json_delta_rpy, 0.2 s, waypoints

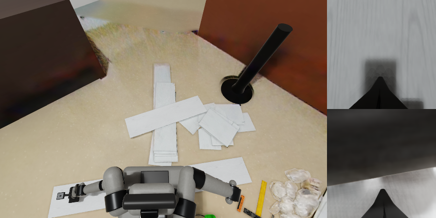R 123 -261 36, 14 77 -62, 98 -18 0, 0. L 12 640 29, -7 64 -76, 99 11 0, 0. Camera 34 -36 1331, 49 -3 -87, -2 -100 2

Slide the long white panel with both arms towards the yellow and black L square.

{"right": {"position": {"x": 0.0, "y": -0.2, "z": -4.7}, "rotation": {"roll": 0.3, "pitch": -0.2, "yaw": 0.4}}, "left": {"position": {"x": -1.1, "y": 7.9, "z": 0.4}, "rotation": {"roll": 1.1, "pitch": 0.4, "yaw": 0.1}}}
